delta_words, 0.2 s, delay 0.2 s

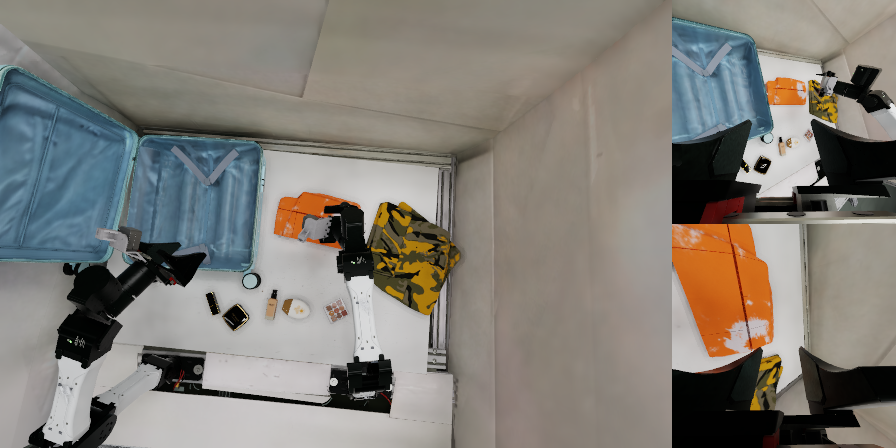R 24 997 197, -35 70 63, 19 -60 77, 60. L -349 800 69, 51 42 75, 83 -47 -30, 95. Camera 1170, 1 99 16, 100 -1 0

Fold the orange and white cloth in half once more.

R left 8 up 41 near 79 tipaway 2 tipleft 2 open 23 L tipaway 0
